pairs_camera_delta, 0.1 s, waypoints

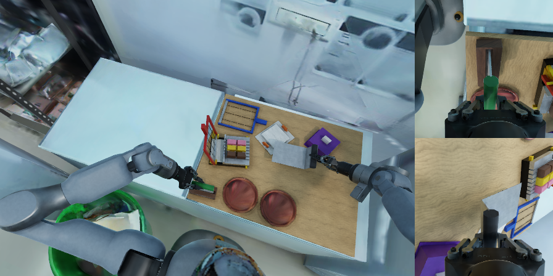R 455 81 981, -47 -25 85, -72 -45 -53, 24. L -20 200 948, 63 45 63, 25 -89 39, 22. Camera 1068, 0 -42 -91

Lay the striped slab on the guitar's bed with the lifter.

R: position x=+1 y=+1 z=+0 rotation rx=-0.1 ry=+0.0 rz=-0.1 grip=-24 | L: position x=-1 y=+6 z=+10 rotation rx=-0.1 ry=-0.1 rz=+0.1 grip=+24
